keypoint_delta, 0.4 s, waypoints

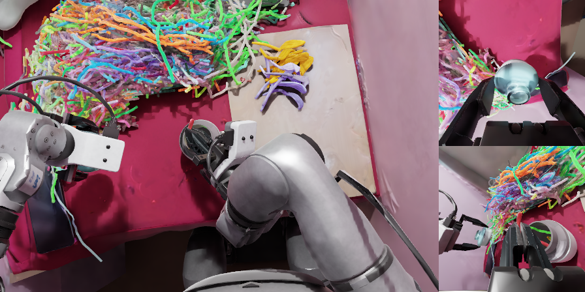R -104 588 101, -64 30 71, 60 76 22, 4. L -282 585 68, -1 100 -1, -19 -1 -98, 67. Camera 718, -10 99 13, 100 10 0

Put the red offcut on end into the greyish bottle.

R505513499497506494492499492 L500500500503500512498500488
